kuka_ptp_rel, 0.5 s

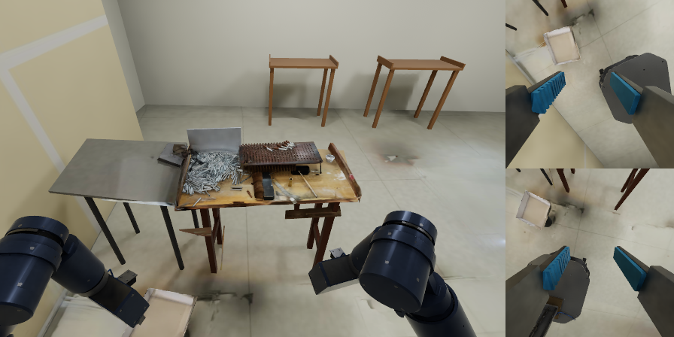R joints 134 -109 48 102 12 -131 -141, 452 -189 110, 28 8 -96, 26 -97 0, 56. L joints -119 -84 147 -135 -34 135 -55, 396 271 101, 12 -6 -99, -44 -90 0, 56. Torso joints 529. Base. Head 0 36. Camera 149 1 664, 81 0 -58, 0 -100 0

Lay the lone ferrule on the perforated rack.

R: GRIP(54.8)
L: GRIP(55.0)
SET_base({forward 24.3, left -3.0, turn_left 0.00})
